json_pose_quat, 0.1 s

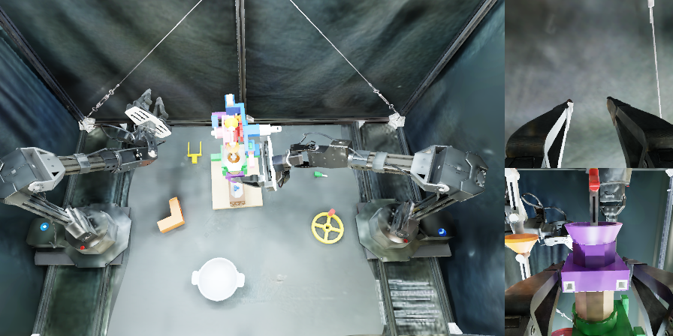R 122 23 250, -5 97 -25, -100 -5 -1, 56. L 384 279 232, 99 9 -9, 3 49 87, 35. Camera -251 -6 1043, 43 -2 -90, -2 -100 2
{"right": {"position": [0.122, 0.023, 0.250], "rotation": [0.422, -0.576, 0.544, 0.441], "gripper": 0.056}, "left": {"position": [0.384, 0.279, 0.232], "rotation": [0.565, 0.347, 0.651, 0.369], "gripper": 0.035}}

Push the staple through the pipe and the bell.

{"right": {"rotation": [0.422, -0.576, 0.543, 0.442], "gripper": 0.044}, "left": {"position": [0.375, 0.275, 0.203], "rotation": [0.536, 0.303, 0.721, 0.318], "gripper": 0.034}}
